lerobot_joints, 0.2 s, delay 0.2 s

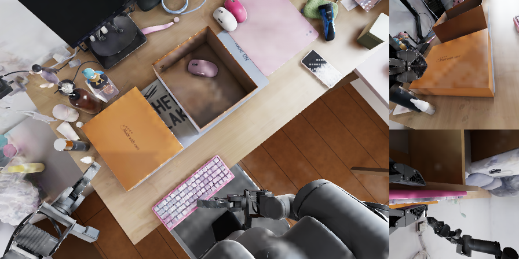R joints 42 -23 26 -89 105 -6 -52, 98 -9 12, 63 77 0, 0 0 100, 42. L joints -15 66 -25 -112 -63 -44 -18, 416 172 152, 39 -63 -67, 13 76 -63, 0. Camera 242 -98 898, 10 -8 -99, -62 -79 0
{"right_j1.pos": 42.4, "right_j2.pos": -22.8, "right_j3.pos": 26.0, "right_j4.pos": -89.2, "right_j5.pos": 105.2, "right_j6.pos": -6.3, "right_j7.pos": -51.9, "right_grip.pos": 39, "left_j1.pos": -15.2, "left_j2.pos": 66.0, "left_j3.pos": -24.7, "left_j4.pos": -112.1, "left_j5.pos": -62.6, "left_j6.pos": -43.5, "left_j7.pos": -18.2, "left_grip.pos": 0}

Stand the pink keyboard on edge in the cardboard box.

{"right_j1.pos": 42.4, "right_j2.pos": -22.8, "right_j3.pos": 26.0, "right_j4.pos": -89.2, "right_j5.pos": 105.1, "right_j6.pos": -6.4, "right_j7.pos": -52.1, "right_grip.pos": 0, "left_j1.pos": -15.2, "left_j2.pos": 66.0, "left_j3.pos": -24.7, "left_j4.pos": -112.1, "left_j5.pos": -62.6, "left_j6.pos": -43.5, "left_j7.pos": -18.2, "left_grip.pos": 0}
